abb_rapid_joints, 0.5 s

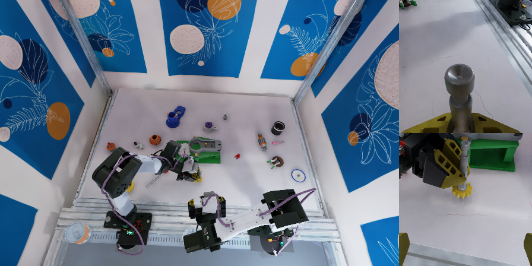R joints 105 98 58 -58 61 101, 72 -19 113, 86 17 -48, 18 -98 -2, 93. L joints -33 97 36 11 58 45, 199 14 65, -18 -89 -42, -98 19 1, 12. Camera -165 18 991, 55 0 -84, 4 -100 3
T_ROB_R: MoveAbsJ [105.2,98.4,57.9,-58.4,61.5,100.7], vmax, fine, tool0;
T_ROB_R: g_MoveTo 93.0;
T_ROB_L: MoveAbsJ [-32.7,97.0,36.1,10.7,57.5,45.5], vmax, fine, tool0;
T_ROB_L: g_MoveTo 11.8;

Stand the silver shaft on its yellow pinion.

T_ROB_L: MoveAbsJ [-33.5,97.2,36.4,14.3,62.0,43.8], vmax, fine, tool0;
T_ROB_L: g_MoveTo 0.0;
